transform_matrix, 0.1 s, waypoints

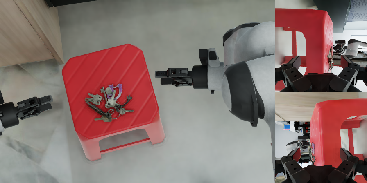R 500 -88 11, 19 95 -25, -4 -25 -97, 85. L 477 275 6, 21 -94 -27, 4 -27 96, 85. Camera 209 31 1171, 22 -3 -98, -16 -99 0
right matrix: 0.981 -0.036 0.190 0.500 -0.193 -0.250 0.949 -0.088 0.013 -0.967 -0.253 0.011; gripper: 0.085
left matrix: 0.977 0.037 0.211 0.477 0.213 -0.265 -0.940 0.275 0.021 0.964 -0.267 0.006; gripper: 0.085

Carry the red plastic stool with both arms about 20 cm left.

right matrix: 0.979 -0.055 0.195 0.498 -0.202 -0.246 0.948 -0.092 -0.004 -0.968 -0.252 0.018
left matrix: 0.978 0.056 0.201 0.470 0.209 -0.241 -0.948 0.271 -0.004 0.969 -0.248 0.018
